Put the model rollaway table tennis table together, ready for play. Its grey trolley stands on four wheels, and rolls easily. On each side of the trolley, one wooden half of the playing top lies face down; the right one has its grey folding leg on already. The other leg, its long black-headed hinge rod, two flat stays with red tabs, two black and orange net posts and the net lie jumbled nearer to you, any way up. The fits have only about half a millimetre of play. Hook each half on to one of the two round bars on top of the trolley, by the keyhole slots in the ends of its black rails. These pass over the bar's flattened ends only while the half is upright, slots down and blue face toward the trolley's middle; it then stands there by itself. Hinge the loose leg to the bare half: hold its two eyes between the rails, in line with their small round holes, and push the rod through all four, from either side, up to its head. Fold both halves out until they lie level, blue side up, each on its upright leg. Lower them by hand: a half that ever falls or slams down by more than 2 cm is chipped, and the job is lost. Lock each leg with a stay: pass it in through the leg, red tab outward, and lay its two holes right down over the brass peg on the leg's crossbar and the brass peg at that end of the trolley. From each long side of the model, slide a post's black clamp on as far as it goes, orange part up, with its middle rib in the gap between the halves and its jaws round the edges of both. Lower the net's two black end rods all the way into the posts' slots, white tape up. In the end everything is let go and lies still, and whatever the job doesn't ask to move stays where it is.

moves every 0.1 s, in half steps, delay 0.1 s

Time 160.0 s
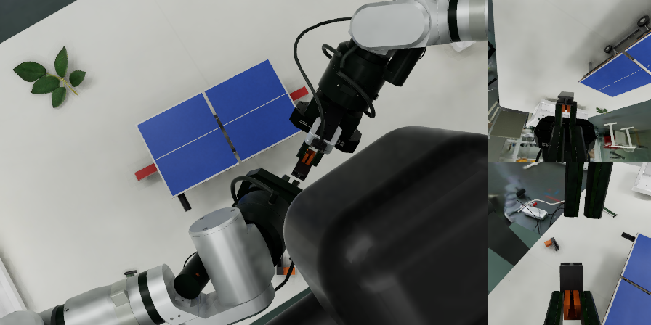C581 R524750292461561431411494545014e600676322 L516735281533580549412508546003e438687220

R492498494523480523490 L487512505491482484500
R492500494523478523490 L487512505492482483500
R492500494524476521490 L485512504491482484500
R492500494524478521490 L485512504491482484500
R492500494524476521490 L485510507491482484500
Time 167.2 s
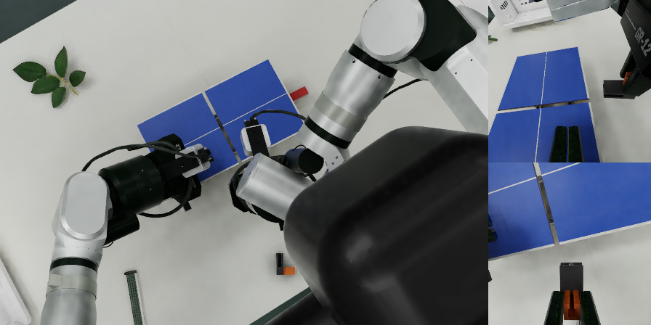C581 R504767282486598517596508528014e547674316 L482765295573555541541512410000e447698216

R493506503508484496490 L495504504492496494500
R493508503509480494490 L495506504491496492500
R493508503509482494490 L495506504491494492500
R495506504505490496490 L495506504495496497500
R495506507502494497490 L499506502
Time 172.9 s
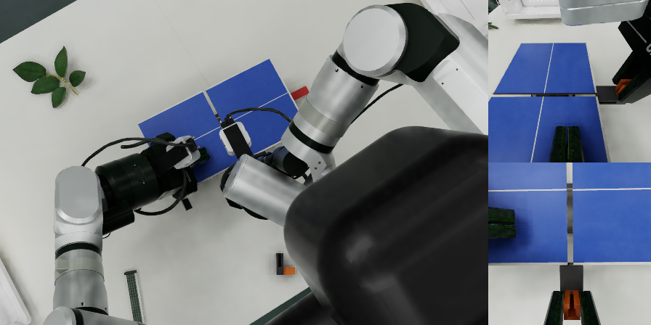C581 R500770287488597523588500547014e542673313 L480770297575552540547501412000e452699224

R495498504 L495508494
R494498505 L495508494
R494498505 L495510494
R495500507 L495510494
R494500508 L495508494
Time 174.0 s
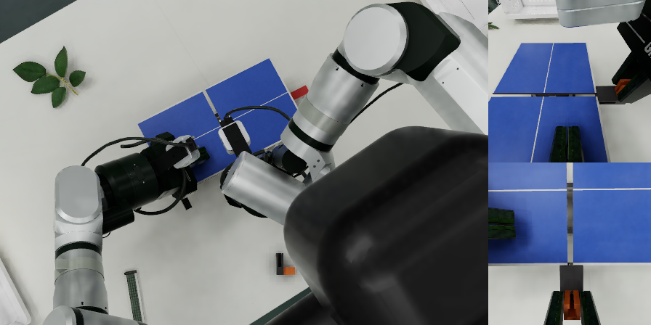C581 R500770287489597522588499547014e543673313 L480770297575552540547501412000e452699224

R494498508 L496510492
R494498508 L496510492
R494498508 L496508492
R494498508 L497508493
R494498508 L497510493
R494498508 L497510493
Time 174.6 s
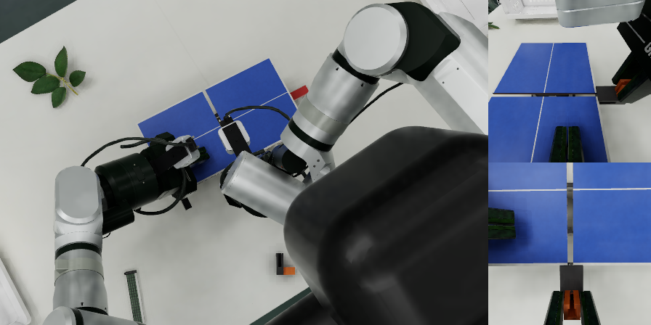C581 R500770287489597522588500547014e543673313 L480770297575552541547501412000e452699224

R495498507 L497508493
R495498507 L497508493
R494498508 L497508493
R494498508 L497508493
R494498508 L497508493
R494498508 L497508493
R494498508 L497508493
R492496509 L497508493
R492496509 L497508493
R493498507 L497508493
R493498507 L497508493
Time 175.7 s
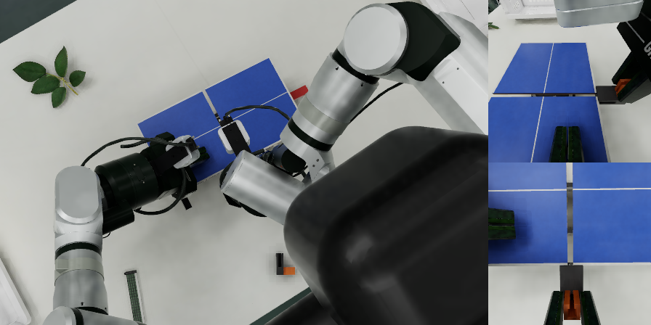C581 R500770288489597522588499547014e543672313 L480770297575552541547501412000e452699224

R493498507 L497508493
R493498507 L497508493
R493498507 L497508493
R493498507 L497508493
R493498507 L497508493
R493498507 L497508493
R493498507 L497508493
R493498507 L497508493
R493498507 L497508493
R493498507 L497508493
R492496509 L497508493
R492496509 L497508493
R492496509 L497508493
R492496509 L497508493
R492496509 L497508493
R492496509 L497508493
R493496507 L497508493
R493496507 L497508493
R493498507 L497508493
L497508493
L497508493
L497508493
L497508493
L497508493
L497508493
L497508493
L497508493
R498498503 L497508493
R495498507 L497508493
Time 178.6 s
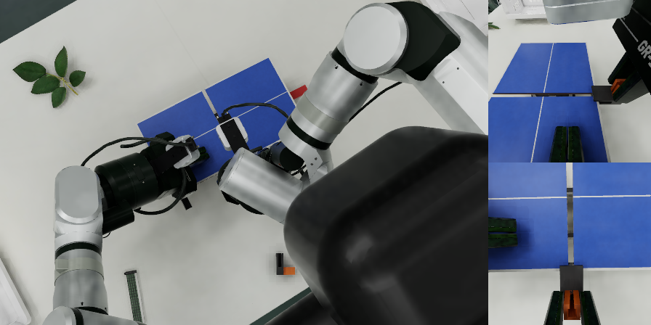C581 R499769289489597523588499547014e542672313 L480770297575552541547501412000e452699224

R495500507 L497508493
R494500508 L497508493
R496500509 L497508493
R496500509 L497508493
R495500511 L497508493
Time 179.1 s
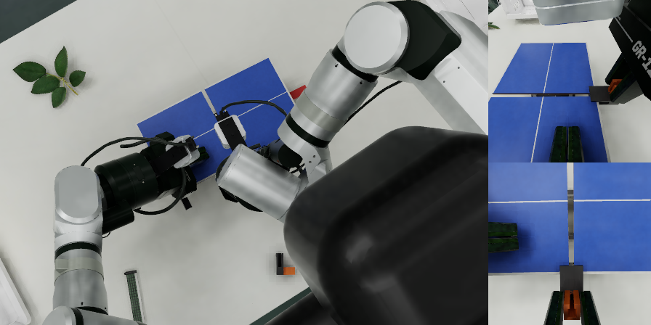C581 R499769290489597523588499547014e542672313 L480770297575552541547501412000e452699224

R496500509 L497508493
R496500509 L497508493
R496500509e493490500 L497508493
R496500509e493488500 L497508493
R497500512 L497508493
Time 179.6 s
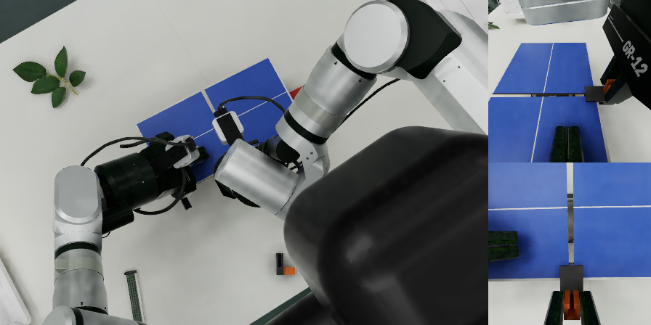C581 R498769291488597522588500547014e542671314 L480770297575552541547501412000e452699224

R496500509 L498508492
R498500511 L498508492
R498500511 L500508493
R499500509 L500508493
R498500506 L500508493
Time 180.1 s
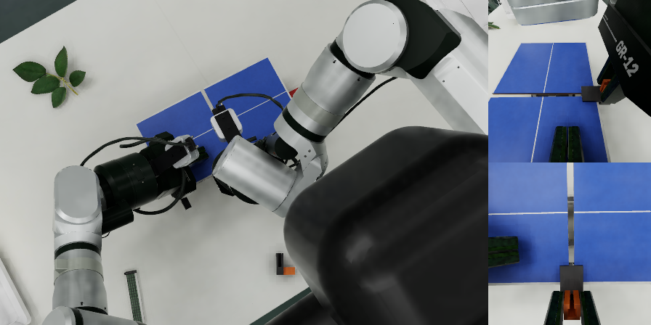C581 R497769292488597523588500547014e542670314 L480770297575552541547501412000e452699224

R499500504 L498508492
R499500504 L498510492
L498510492
L498508492
L500508493
L500508493
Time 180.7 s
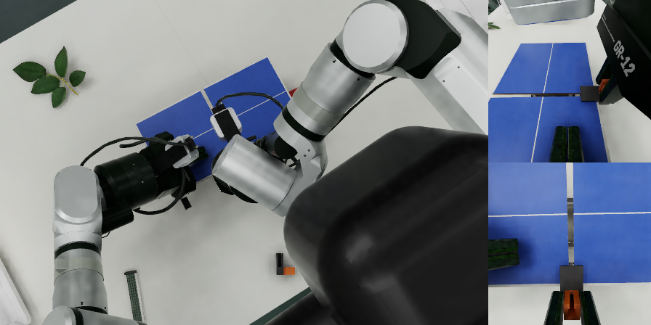C581 R497769293488597523588500547014e542670314 L480770297575552541547501412000e452699224

L498510492
L498510492
L498508492
L498508492
L498508492
L500510490
L500510490
R500500500500500500514 L500508493
R500500500500500500514 L499506494
R501500498500500500511 L499504497498500499500
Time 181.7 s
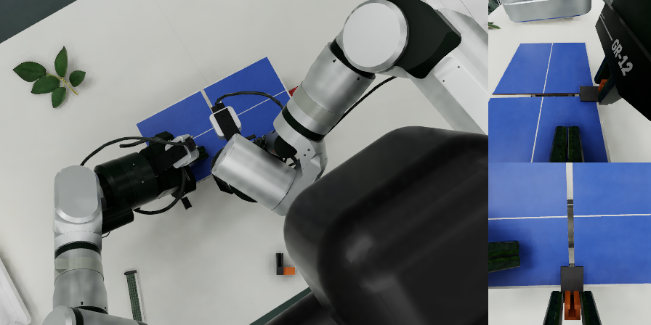C581 R496769294488596524588500547020e542670314 L480770297575552541547501412000e452699224

R507504493 L499502497
R507504493 L498500499
R505504496
R504504498
hold
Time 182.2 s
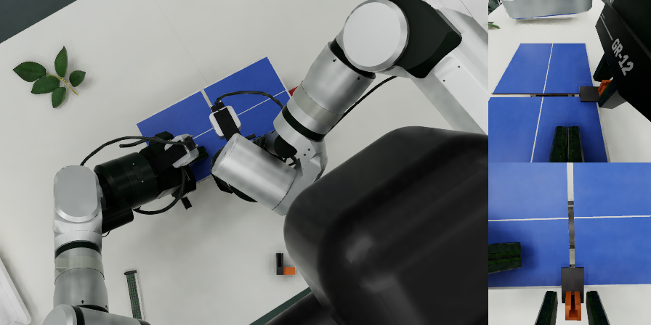C581 R496769293488596524588500547026e542669314 L480770297575552541548500412000e452699225

R501490498 L498492499
R500476500 L498484499
R497478501 L500486500
R496476502 L502484501
R497472501 L502480501
